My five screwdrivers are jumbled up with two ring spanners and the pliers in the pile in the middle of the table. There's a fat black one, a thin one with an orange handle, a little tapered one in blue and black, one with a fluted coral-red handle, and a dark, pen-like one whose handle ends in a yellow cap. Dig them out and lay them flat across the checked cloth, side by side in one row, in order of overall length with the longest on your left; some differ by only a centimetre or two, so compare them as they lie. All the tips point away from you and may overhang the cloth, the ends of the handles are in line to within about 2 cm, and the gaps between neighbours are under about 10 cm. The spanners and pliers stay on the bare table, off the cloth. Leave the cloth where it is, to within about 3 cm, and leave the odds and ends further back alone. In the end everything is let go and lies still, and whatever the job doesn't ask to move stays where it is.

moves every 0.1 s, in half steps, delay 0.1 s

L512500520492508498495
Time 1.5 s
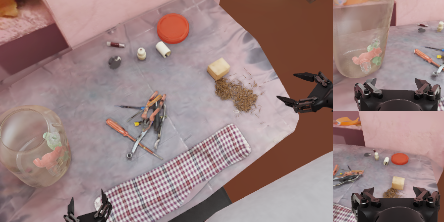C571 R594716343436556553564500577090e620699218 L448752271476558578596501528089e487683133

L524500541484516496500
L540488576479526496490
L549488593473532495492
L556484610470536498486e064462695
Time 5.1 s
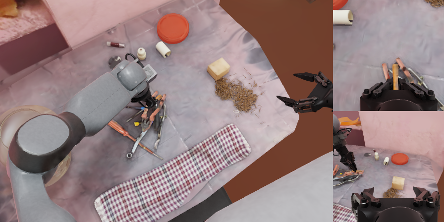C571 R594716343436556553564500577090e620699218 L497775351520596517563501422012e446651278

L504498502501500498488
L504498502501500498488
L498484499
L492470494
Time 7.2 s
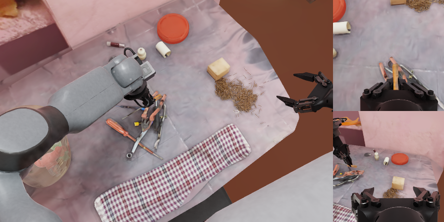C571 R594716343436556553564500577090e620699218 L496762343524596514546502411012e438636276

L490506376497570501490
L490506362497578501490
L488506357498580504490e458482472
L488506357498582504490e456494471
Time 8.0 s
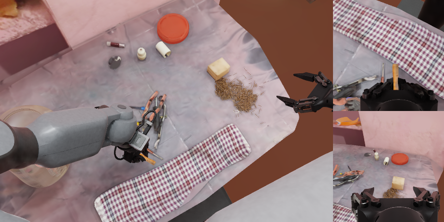C571 R594716343436556553564500577090e620699218 L489764290519597486437501422012e428624270

L499506378498566499490
L501508393496556500490
L496528428497530501490e486538488
L497550449500508500490e472568476
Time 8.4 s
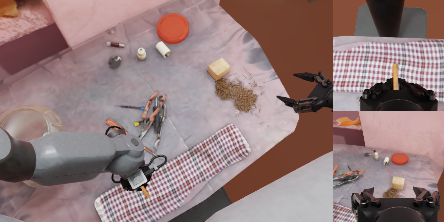C571 R594716343436556553564500577090e620699218 L488767270512597480412501452012e426626269

L502552470
L504540488
L498532504
L500528500e489542486
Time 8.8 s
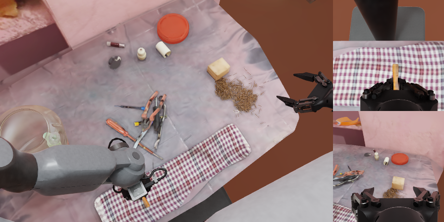C571 R594716343436556553564500577090e620699218 L488775266512597480413501452012e424635266

L500516500500500500514e486534484
L503506499498498499514
L501502503500500500511
hold
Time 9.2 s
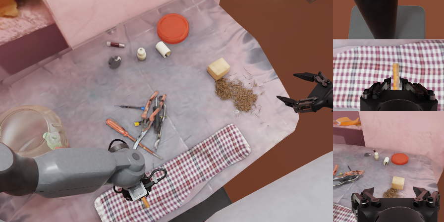C571 R594716343436556553564500577090e620699218 L488777266512597480412501452024e423639265

hold
hold
hold
hold
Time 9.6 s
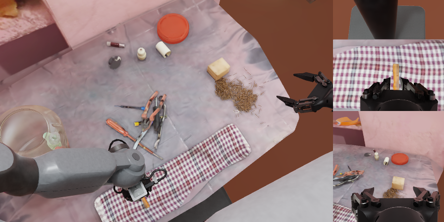C571 R594716343436556553564500577090e620699218 L488777266512597479412501452024e422638265

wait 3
L497472505
L495446509500498500500
L494424524502486501500
L494418533502474501500e461462462
L489444575504466502500e469486468
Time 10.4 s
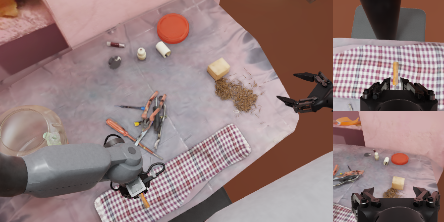C571 R594716343436556553564500577090e620699218 L487765270513597481418500443024e419633262

L486472612506464501500
L479490633507462504500
L476498631504460505500
L477500632503460504500e516534513
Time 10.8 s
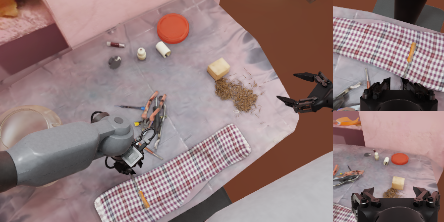C571 R594716343436556553564500577090e620699218 L484761293516598487436500423024e418633261

L476500631503460504500e518540514
L480500631504460502500
L477500632504460505500
L476500631504460505500
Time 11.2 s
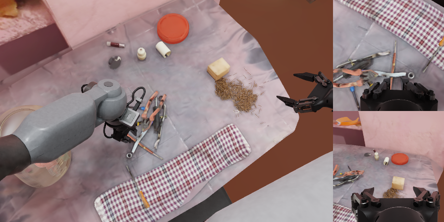C571 R594716343436556553564500577090e620699218 L480761319516599493460500408024e424640265

L476500629503462504500e549546532
L477500612503466504500e551548528
L482500596501470503500
L486500567501478503500
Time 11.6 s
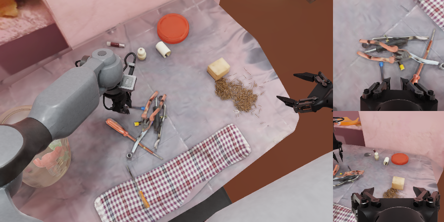C571 R594716343436556553564500577090e620699218 L476761341514599498483500401024e432646271

L491498549502486501500
L494500521500492500500
L501500507e504512500
Le499512497
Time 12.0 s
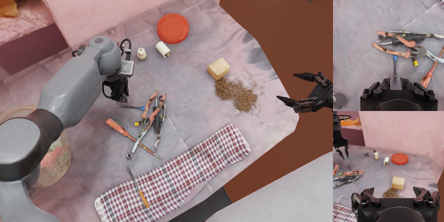C571 R594716343436556553564500577090e620699218 L474761348513599499490501401024e438648274

hold
hold
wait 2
L504528500
L509556500
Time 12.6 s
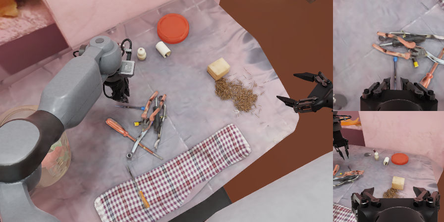C571 R594716343436556553564500577090e620699218 L475762348514599500490501400024e439651274

L513572496
L513572497500502500500
L505554498e529546497
L503538499e522540493
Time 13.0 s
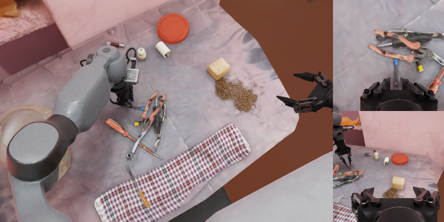C571 R594716343436556553564500577090e620699218 L477776347513599499489501401024e444658274

L508526502
L509524500
L504514500500500500475
L502504501500500500475
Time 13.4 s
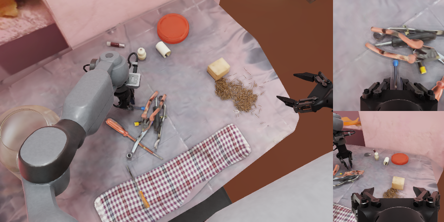C571 R594716343436556553564500577090e620699218 L478780347514599499489501401015e447663274

L503500504500500500485
L504500502500502500491
L504500500500502500491
L504500500500500500491
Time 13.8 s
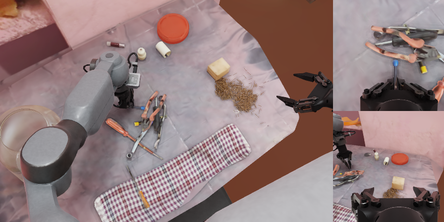C571 R594716343436556553564500577090e620699218 L477780347514599499489501401010e447663274

L497484501
L488468501
L487440504
L493424505
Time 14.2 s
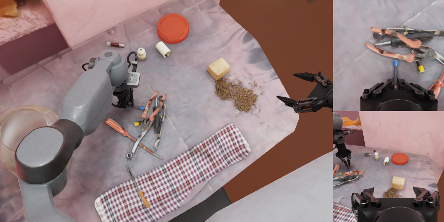C571 R594716343436556553564500577090e620699218 L476775346513599499490500401010e444661273

L504428506
L504438505e472482493
L502466501e484496492
L503486504
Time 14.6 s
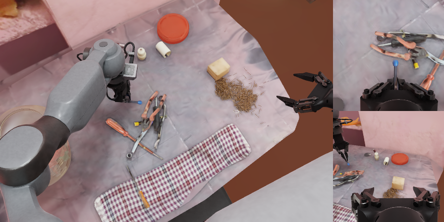C571 R594716343436556553564500577090e620699218 L476763347513599499489501401010e439656272

hold
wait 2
L512500477500510500491
L526500453500520500491
L545502424500536500491
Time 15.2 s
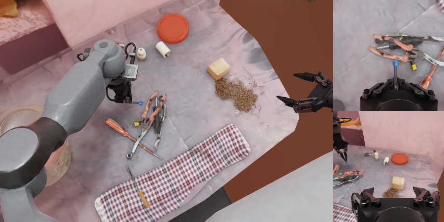C571 R594716343436556553564500577090e620699218 L478763343514599498483500401010e435655270

L559500407502544501491
L570500390502550501491
L574500383500552500491e473510475
L573502380500554500491e481518477
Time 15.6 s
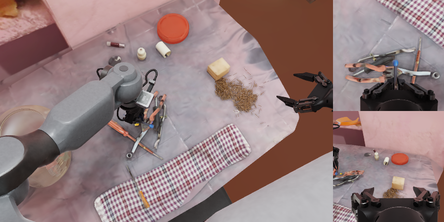C571 R594716343436556553564500577090e620699218 L489763323510599495451501413010e429654267

L578502378499552497491
L577502375498552499491
L572504377500552500491
L564504389500548500491
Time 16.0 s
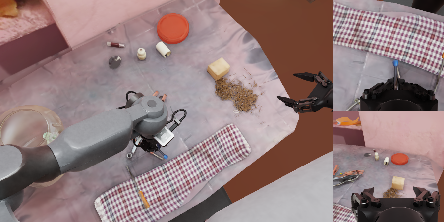C571 R594716343436556553564500577090e620699218 L503764299508599492423501436010e428657265

L560504400500544500491e517524502
L543528430500524500491e517542493
L534552448496508498491
L514552478
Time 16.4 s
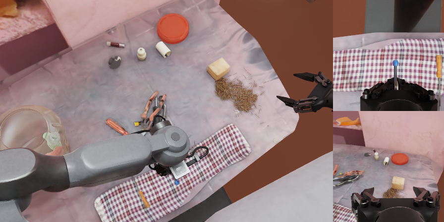C571 R594716343436556553564500577090e620699218 L512769284506599490412501452010e431661265

L503540495
L499530502e504532484
L500528500e503534481
L502516496501498498514
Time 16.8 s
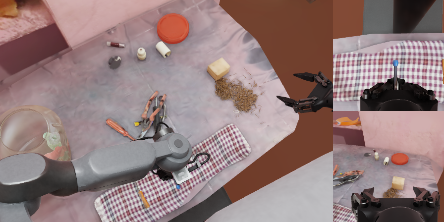C571 R594716343436556553564500577090e620699218 L513776283506599489412500452010e433666263

L499506502503498499514
L501500503500500500511
hold
hold
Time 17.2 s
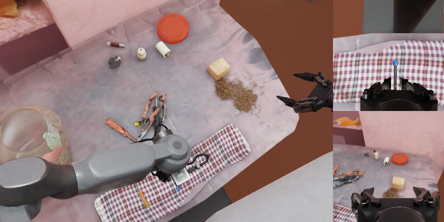C571 R594716343436556553564500577090e620699218 L513777283506599490412500452022e432668262

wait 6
L499472502
L498442504502504501500
L488424532508518502500
L480422553510532503500
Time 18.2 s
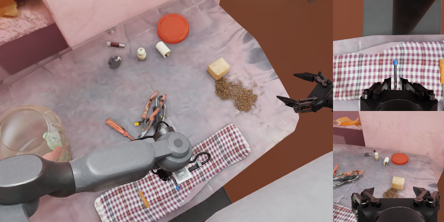C571 R594716343436556553564500577090e620699218 L512768284505599491410500457022e432663264

L462450593513540505500
L451478621516544504500
L441496634516542504500
L439500633516540504500e498486504
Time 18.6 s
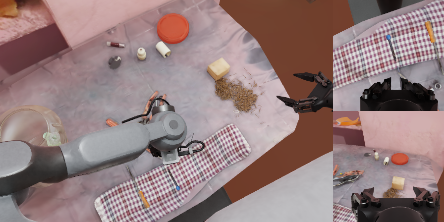C571 R594716343436556553564500577090e620699218 L504761306502600500401502489022e431654268

L439498633514540503500e499492502
L445498629513540500500
L446498618513534500500
L451496605512530499500
